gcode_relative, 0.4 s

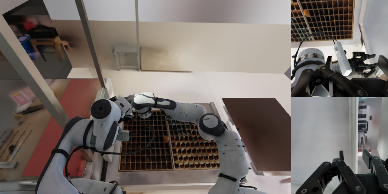R 547 378 256, -6 96 -26, -1 26 97, 42. L 350 237 390, 47 0 -88, -1 100 0, 88. Camera -98 80 1067, 68 3 -74, 4 -100 0

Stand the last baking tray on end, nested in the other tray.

T1 G91 G1 X2.6 Y-43.2 Z10.9 A0.0 B0.0 C0.0 S42.2
T2 G91 G1 X0.0 Y0.0 Z0.0 A0.0 B0.0 C0.0 S87.8
